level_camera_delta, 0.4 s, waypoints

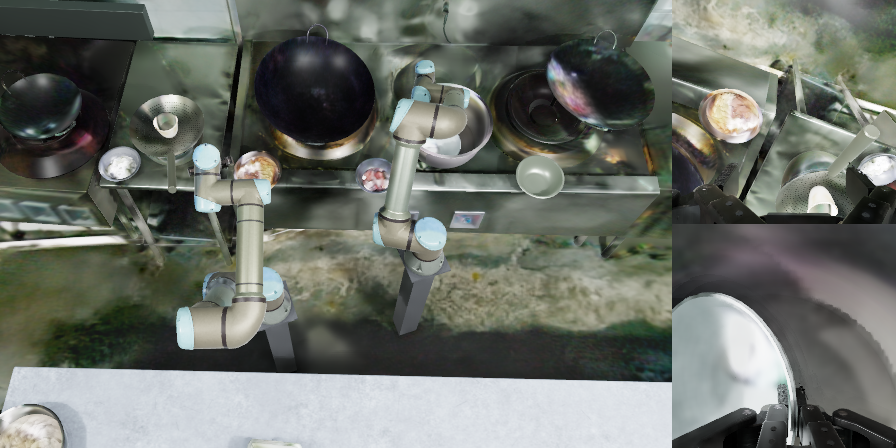R 403 2155 1637, 16 96 -24, -45 29 84, 8. L -418 1741 1152, -15 88 44, -94 1 -34, 88. Camera 2160, 0 88 48, 100 0 0

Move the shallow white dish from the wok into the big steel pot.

R500502499500501501492
